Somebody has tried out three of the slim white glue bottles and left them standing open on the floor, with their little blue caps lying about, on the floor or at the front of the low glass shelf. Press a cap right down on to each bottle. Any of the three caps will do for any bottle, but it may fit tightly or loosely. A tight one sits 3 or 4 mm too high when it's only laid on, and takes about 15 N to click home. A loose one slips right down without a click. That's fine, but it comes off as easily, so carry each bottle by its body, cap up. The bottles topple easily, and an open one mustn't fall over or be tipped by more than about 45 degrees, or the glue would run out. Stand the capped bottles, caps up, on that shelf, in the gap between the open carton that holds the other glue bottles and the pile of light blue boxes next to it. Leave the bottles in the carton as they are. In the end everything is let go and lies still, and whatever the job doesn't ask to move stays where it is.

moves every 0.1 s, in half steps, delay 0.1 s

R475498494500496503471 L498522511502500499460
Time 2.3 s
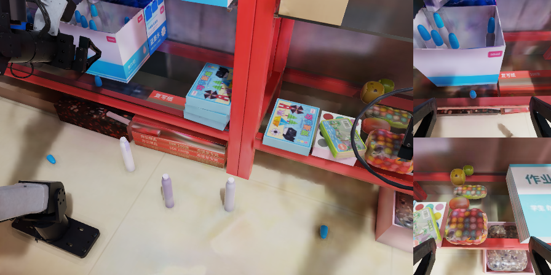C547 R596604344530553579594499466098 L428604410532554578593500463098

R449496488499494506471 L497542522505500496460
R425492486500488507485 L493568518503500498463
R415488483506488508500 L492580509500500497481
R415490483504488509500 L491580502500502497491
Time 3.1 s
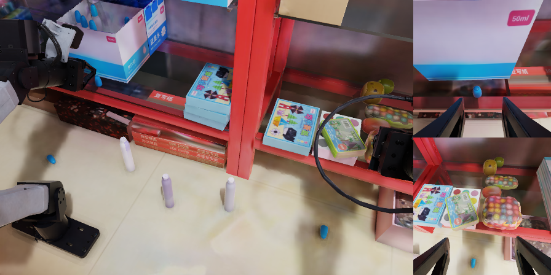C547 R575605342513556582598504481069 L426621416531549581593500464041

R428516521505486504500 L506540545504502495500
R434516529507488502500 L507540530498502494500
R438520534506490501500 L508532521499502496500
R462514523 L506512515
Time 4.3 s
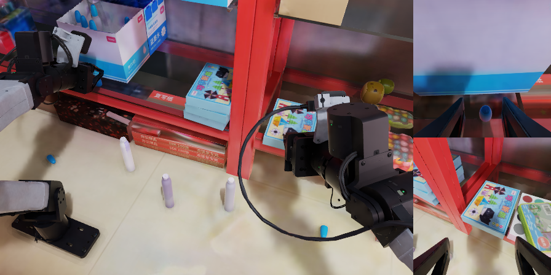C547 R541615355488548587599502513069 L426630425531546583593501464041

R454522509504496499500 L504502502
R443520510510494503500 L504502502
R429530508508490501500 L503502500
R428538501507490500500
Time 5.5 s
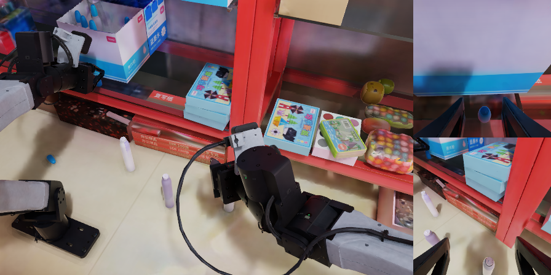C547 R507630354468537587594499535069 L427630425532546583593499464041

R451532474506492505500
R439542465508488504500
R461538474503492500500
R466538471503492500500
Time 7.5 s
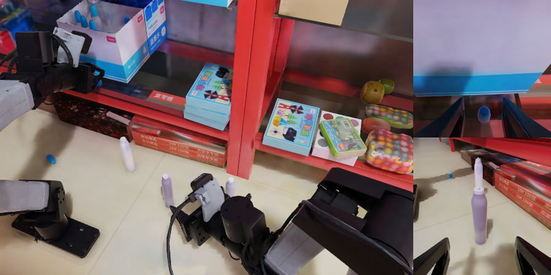C547 R485660350432525569571500570069 L427630425533546583593499464041

R480494517505490504500
R482492516505492504500
R481494514505492504500
R481492512506494505500
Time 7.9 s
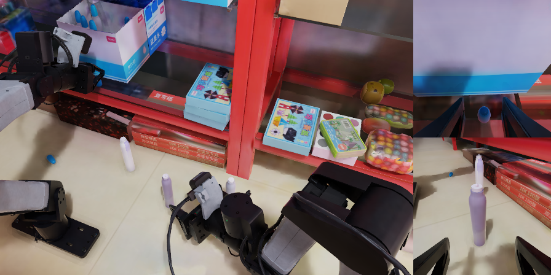C547 R484662352431526568570500572069 L427630425533546583593499464041

R483492510505494504500
R485490506504496502500
R486486508505496504500
R485486506504496505500
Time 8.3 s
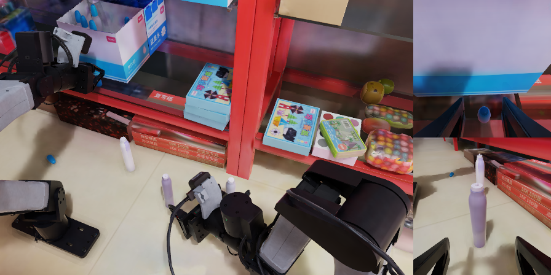C547 R484663352430525567569500572069 L427630425533546583593499464041

R485486506504496505500
R486486505504496505500
R488486507504496505500
R488486507504496505500
R488486507504496505500
R486486505505496504500
R486486505505496504500
R486488505
R486488505
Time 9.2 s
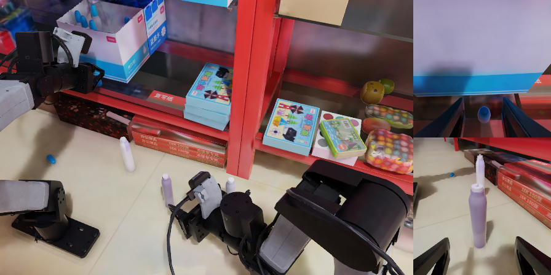C547 R484663352430525567569500572069 L427630425533546583593499464041

R486488505
R486486505
R486486505
R486486505
R486486505
R486486505
R489490506
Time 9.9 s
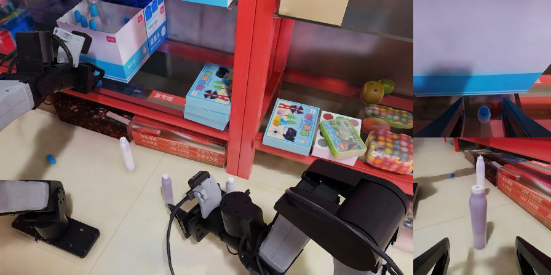C547 R483662353430524567569499573069 L427630425533546583593499464041

R492494503
hold
hold
hold
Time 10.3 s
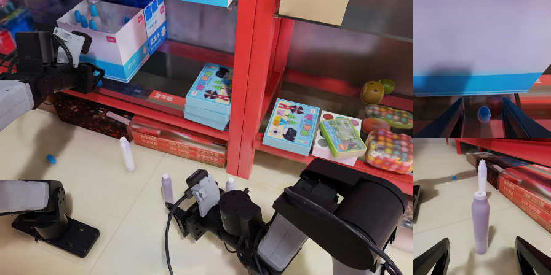C547 R482661353428523566568499574069 L427630425533546583593499464041

R482500513 L500516500
R471502522 L500528500
R470504523 L500536497
R477510520 L500534497
R482512519 L502524499
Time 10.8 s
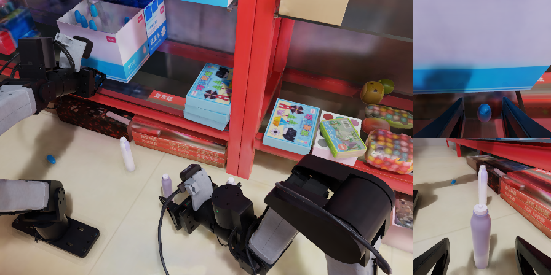C547 R478660356428521566568499574069 L427633425533545583593500464041

R485512516 L502520499
R487510512 L500518497
R488510511 L500516497
R493510508 L502512499
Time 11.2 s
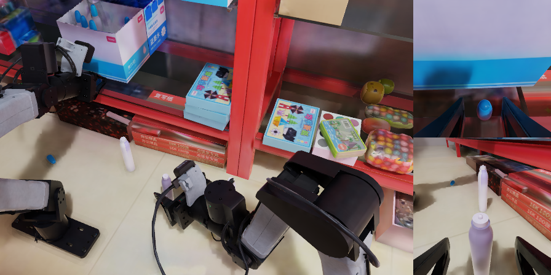C547 R475661359428521566568499574069 L427636425533545583593500464041

R493512508 L502508499
R492512509 L500506500
R492512509 L502504499
R495510504 L502504499
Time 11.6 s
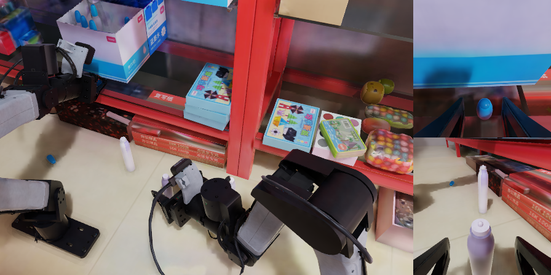C547 R473661361428521566568499574069 L427637425533545583593500464041

R498508501 L502504499
R500508500 L502504499
R500508500 L500504497
R500508500 L500504497
R501508502
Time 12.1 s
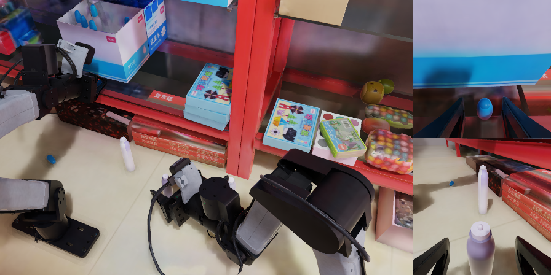C547 R473662361428521566568499574069 L427637425533545583593499464040

R503506500
R503504500
R503504500
R503504500
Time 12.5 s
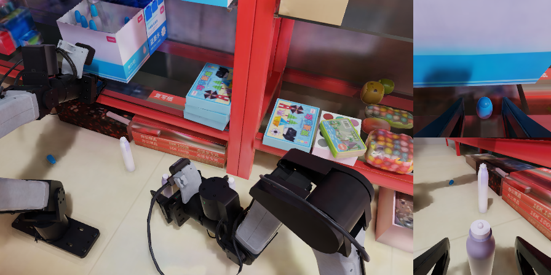C547 R473662361428522566568499574069 L427638425533546583593499464040

hold
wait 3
R505502496497502500472 L500498500502500499483
R508502491497500500472 L500498500502500499483
R510500493498502501475 L500498500502500499484
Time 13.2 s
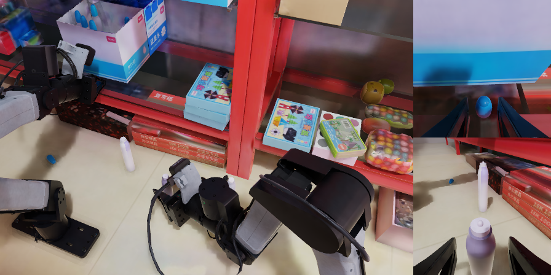C547 R473663361428522566568499574049 L427638425533546583593499464028

R508498494498500501487 L498496501502500499492
R508498494500500500494 L500494503
R507498492 L500494503
R507498492 L500494503
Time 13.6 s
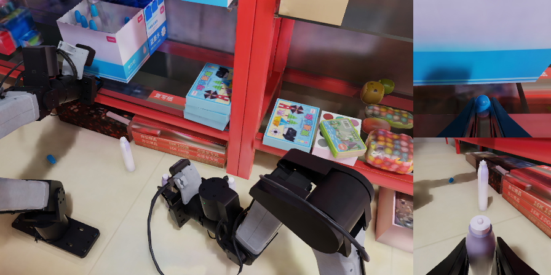C547 R473663361428523566568499574030 L427638425533546583593499464017

R507498492 L500494503
R508498494498502501492 L498494501502500499484
R508498494498500501492 L500494503502500499484
R508498494498500501495 L501494502502502499486
R507496492 L501496502502502499486
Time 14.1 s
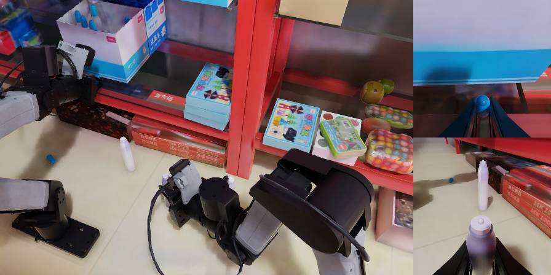C547 R473663361428523566568499574023 L427638425533546583593499464015

R507496492 L501496502500502500486
R508498494 L503496500
R508496494500502500477 L503488500
R507498492500500500477 L501478502
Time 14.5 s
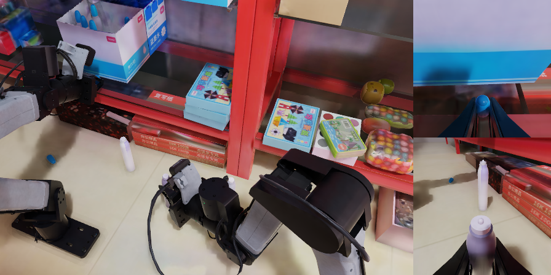C547 R473663361428523566568499574023 L427638425533546583593498464015

R507496492500500500478 L503460490501508502490
R508498494 L504442482502514503490
R508496494 L513436458505526506490
R508496494 L518432444512536509490
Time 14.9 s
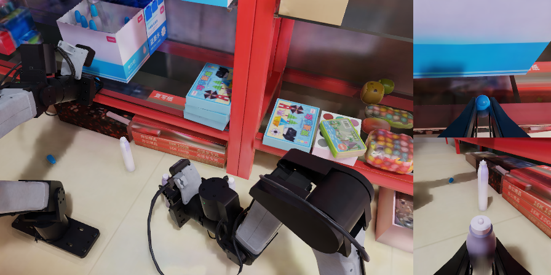C547 R473663361428523566568499574022 L427638422535550579592496462015

R507496492 L517440460515532506490
R507502492 L525452456518538507490
R508506491497500500490 L530466443514542505490
R508508491 L528468444515538504490
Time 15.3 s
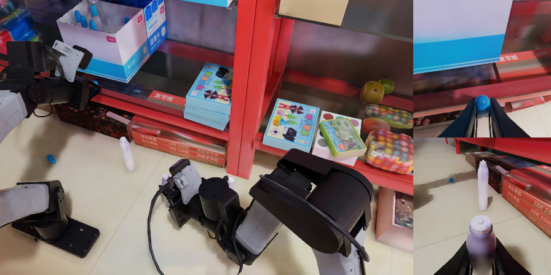C547 R473663361428523566568499574022 L430634412546552572585497448015

R508508491 L534468442520542503490
R508508491 L540480433518546501490
R510508493 L534486442516540501490
R510508493 L543492440516546498490
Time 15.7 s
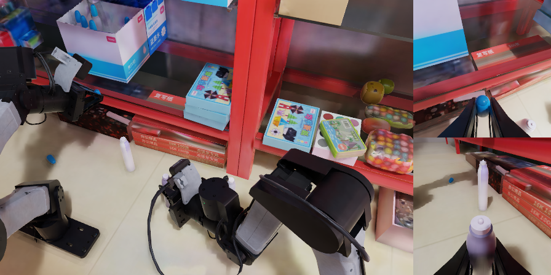C547 R473663361428523566568499574022 L434631401559549565574500433015

R508508491 L551502435513550498490
R508508491 L540504450510540497490
R508508491 L549502458510542500490
R508508491 L560506460507548502490
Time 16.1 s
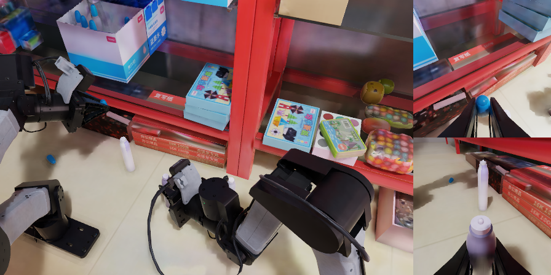C547 R473663361428523566568499574022 L440631393571545554560503420015

R508508491 L572512456502554503490
R508508491 L573514461498554504490
R510508493 L572510456498552504490
R508508494 L568502454501552502490
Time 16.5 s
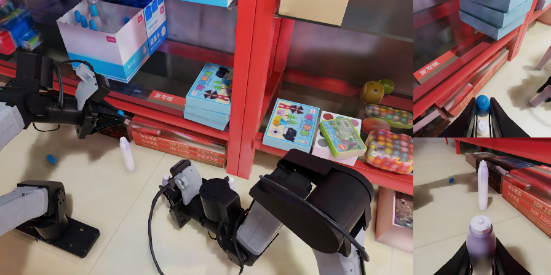C547 R473663361428522566568499574022 L451634386582548532535502407015

R506506495 L566492448504552499490
R504508495 L564486445505552496490
R505506496 L561480442505552494490
R505506496 L558478437506552491490
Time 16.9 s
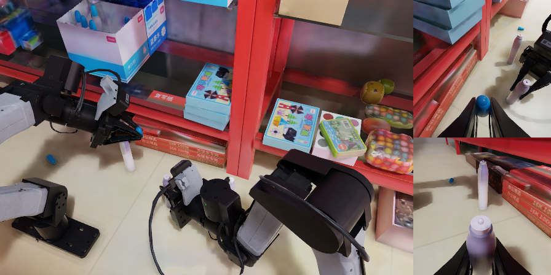C547 R474663361428522566568499574022 L462638376586550506508499400015

R505506496 L552480439504548489490
R505506496 L544482445504542489490
R505506496 L536482455504534489490
R505506496 L529482468503526490490
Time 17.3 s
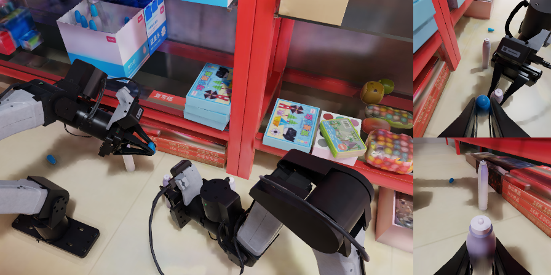C547 R474663361428522566568499574022 L470639366586549485484497401015

R504506495 L522490476503520490490
R504506495 L520494480501516492490
R503506498 L514500479500514493490
R503506498 L512508479498512497490
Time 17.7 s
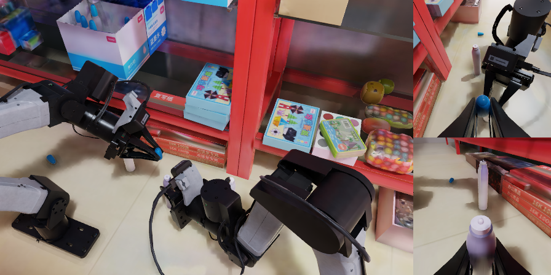C547 R474663360428522566568499574022 L473639363585547477475499403015

R503506498 L509510478496510498490
R503506498 L508510481496508498490
R503506498 L506512485494506499490
R503506498 L506514488494504499490
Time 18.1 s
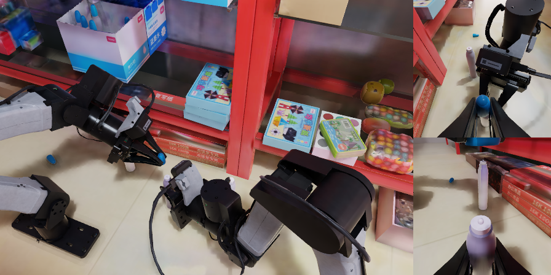C547 R474663360428522566568499574022 L475640360585546474470501405015

R503506498 L503512490494504499490
R502506499 L501508492493502500490
R500506497 L501504494494502502490
R502506499 L501502494
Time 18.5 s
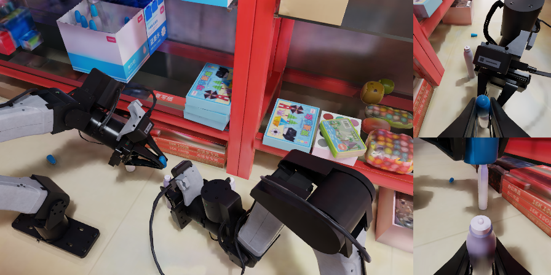C547 R474663360428522566568499574022 L475641360585546473470500405015

R502506499 L501502494
R502504499 L501502494
R502506499 L501500494
R502504499 L499500496
R500506500 L500500497
R500504500
R499504498
R500504500
R500504500
R500504500
R500504500
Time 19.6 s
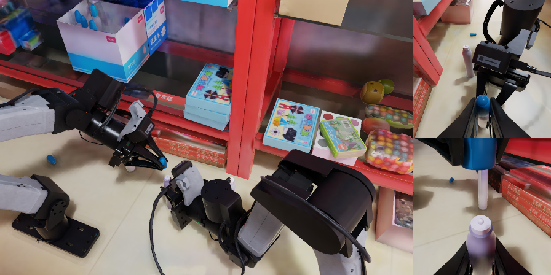C547 R474663360428523566568499574022 L475642359584546472469498405015

R500504500 L500496497
R500504500 L500496497
L502496499
hold
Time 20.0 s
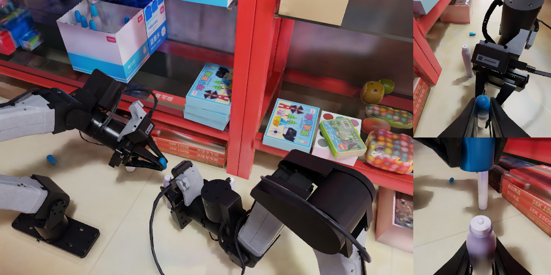C547 R474663360428523566568499574022 L475642359584546471469497405015

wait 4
L508498494503502500490
L514498489504502505490
L511502494
L506506508504494505490
L502510516504492502490
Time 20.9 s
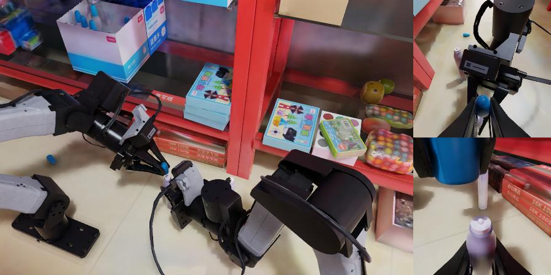C547 R474663360428523566568499574022 L477642356583546468466497406015

L500516513504494502490
L499528508502494503490
L498538507501494504490
L496540505499494506490
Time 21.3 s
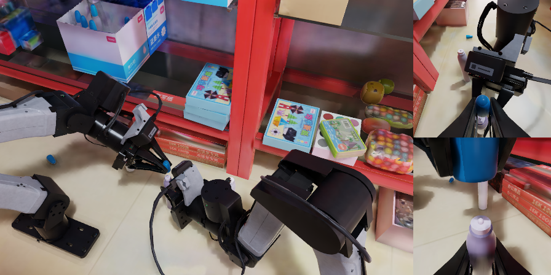C547 R474663360428523566568499574022 L477642357584545469466499406015

L496536505500494507490
L496534505500496507490
L496534505500496507490
L498536504499496506490
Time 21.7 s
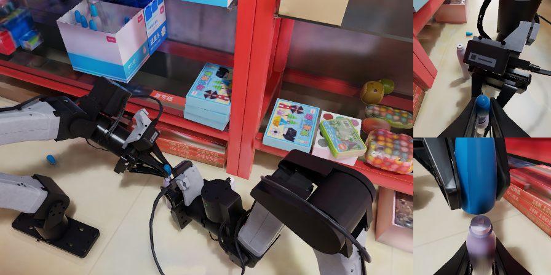C547 R474663360428523566568499574022 L478646357584546470466499406015

L497532502501496504490
L496526501499496506490
L494520502499496506490
L495516504501496504490
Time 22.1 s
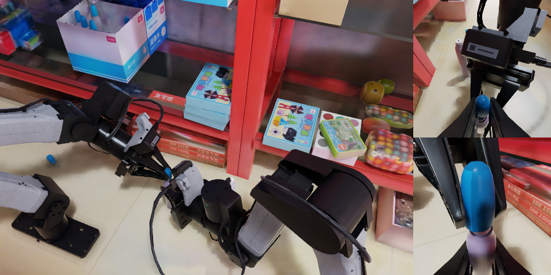C547 R474663360428523566568499574022 L478648357584546469466498406015

L495516504501496504490
L495516504501496504490
L495516504501496504490
L495516504501496504490
L496514505501496504490
L499508506
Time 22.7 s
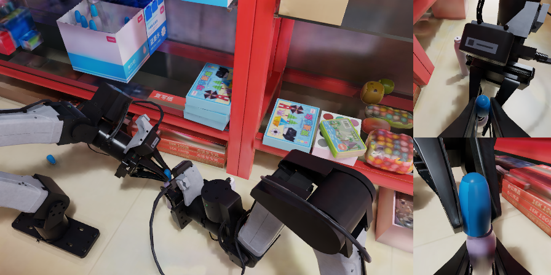C547 R474663360428523566568499574022 L477649357583546470467498406015

L500504503
L500502503
L500502503
L500502503
L500502503
L500504503
L500504503
L500504503
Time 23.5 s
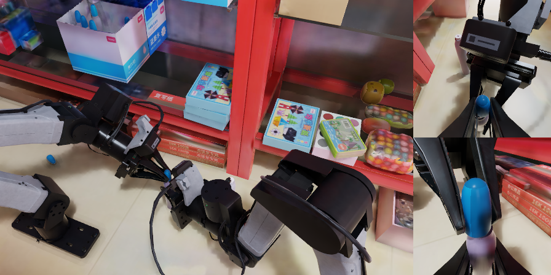C547 R474663360428523566568500573022 L477650357583547470467498406015

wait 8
R505520496495500494490 L497512502513504508490
R508536491492500489490 L494520502527508512490
R514554485489500486490 L493518508541514514490
R517572480484498482490 L492520513551518515490
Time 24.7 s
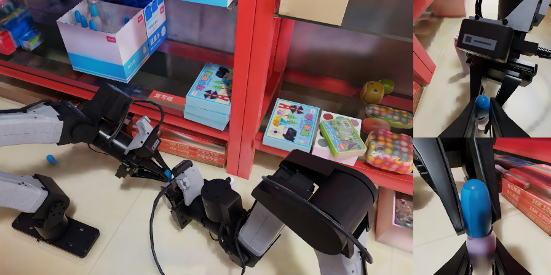C547 R474663360429523566568500573022 L477650357582549471465503406015

R515572474484496482490 L492516516548518514490
R511570472484494482490 L491516522544516512490
R510570470484494482490 L491514524540512513490
R509570468482492483490 L492514526538510514490
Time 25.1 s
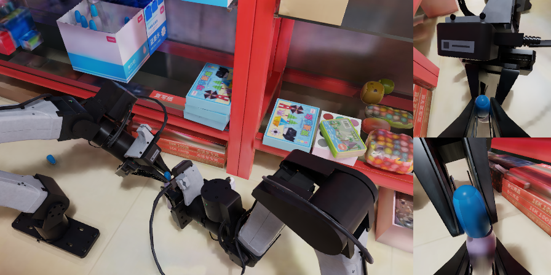C547 R474663360429523566568500573022 L477650357578557473455520413015

R508572467482492483490 L493512530534502512490
R508572467482492483490 L495508536527496510490
R508572467482492483490 L496506538510484507490
R508572467482492483490 L496506538494474505490
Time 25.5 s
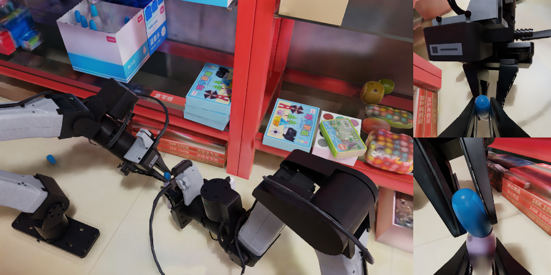C547 R474663360429524566568500573022 L477651357576560474450528418015

R510570470485494484490 L495506536480466503490
R511568474485496484490 L494510535470462503490
R508542487494498489490 L488522527466464508490
R503516498501500494490 L484532519464466512490
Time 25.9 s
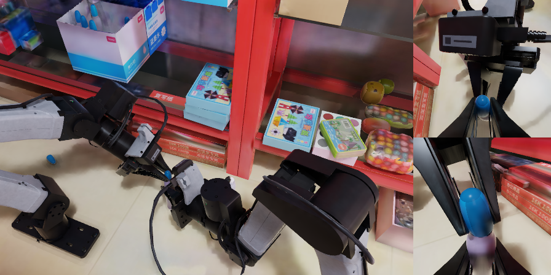C547 R474663361429524566568501573022 L477651358579556474458517411015

R500506500503500498490 L474554509466466521490
R499500498504500499490 L463576500466468531490
L447600499472468543490
R499504498 L434624502479470556490
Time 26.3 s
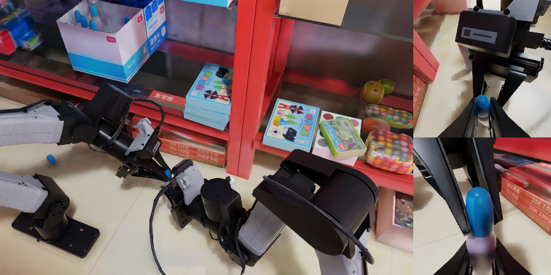C547 R474663361429524566568501573022 L477651358582551473467504406015

R499504498 L435620503486472555490
R500504497 L438620504489474553490
R502504499 L438618504489476553490
R500504500 L451598504492480543490
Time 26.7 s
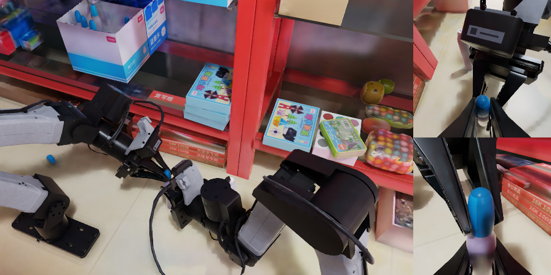C547 R474663360429524566568500573022 L477651358582550473469500405015

R502504499 L464576505494486532490
R500504500 L472558503494488522490
R500504500 L480544503495492516490
R502504499 L484536502495494514490
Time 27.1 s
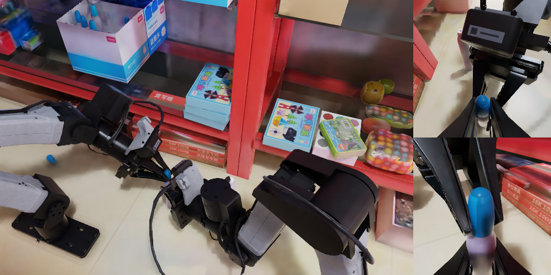C547 R474663360429524566568500573022 L477651358583549473469500405015

R502504499 L483538500495494514490
R502504499 L487528500496496511490
R502504499 L489522498496496508490
R502504499 L492516499496498505490
R502504499 L493510498495498504490
R500504500 L495506496496500501490
R502504499 L498502497
R500504500 L500496497496502498490
R500504500 L500494497
R502504499 L500494497
R502504499 L500494497
R500504500 L500494497
R500504500 L500494497
R502504499 L500494497
R500504500 L500494497
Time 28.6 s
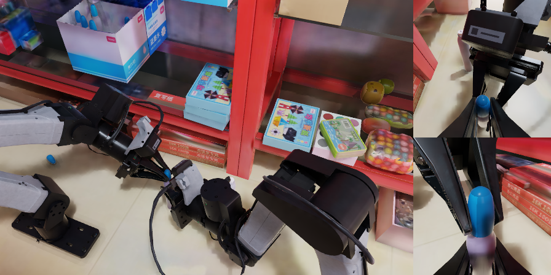C547 R474663360429524566568500573022 L477651358583549473469500405015

R500504500 L500494497
R502504499 L500494497
R500504500 L502494499
R502504499 L502494499
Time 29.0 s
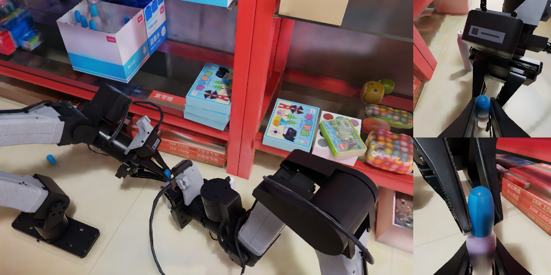C547 R474663360429524566568500573022 L477651358583548472469499405015

R502504499 L502494499
R500504500 L502496499
R500504500 L502496499
R502504499 L502496499
R502504499 L502496499
R500504500 L502496499
R499504498 L502496499
R502504499 L502496499
R500504500 L502496499
R500504500 L502496499
R500504500 L502496499
R500504500
R500504500
R502504499
R500504500 L502496503503500498535
R500504500 L503492508503498498535
R497486502504500502527 L504492505503500498524
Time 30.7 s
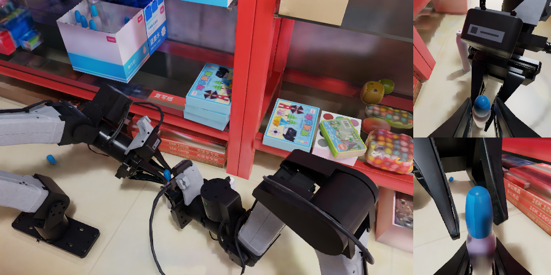C547 R474663360429524566568500573022 L477651358583548471468498405037

R494470505508500507527 L504492505
R492468506509500508522 L504492505
R489456508511500512500 L505490506505500496500
R502452499511500512520 L505490506505500496500
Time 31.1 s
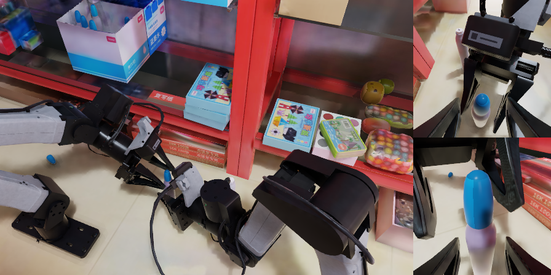C547 R475665360429527566568500573048 L477652358582549471468497405049

R513446488511500512520 L505488506505500496500
R525436476511500512510 L505500504502500493520
R528420474514500515500 L508510504503500490520
R520426480514500515500 L506532501498500487510
